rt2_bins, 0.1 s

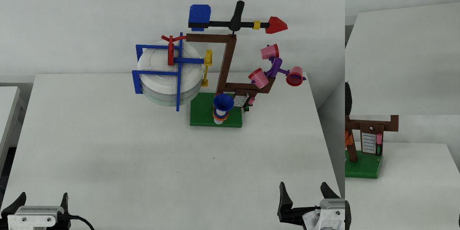R 190 -296 212, 94 -2 -34, -1 -100 2, 87. L 175 302 195, 91 5 -41, 1 -99 -10, 88. Camera -12 5 912, 50 0 -87, 0 -100 0

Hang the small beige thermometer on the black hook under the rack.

0 128 128 128 128 128 128 0 128 128 128 128 128 129 1
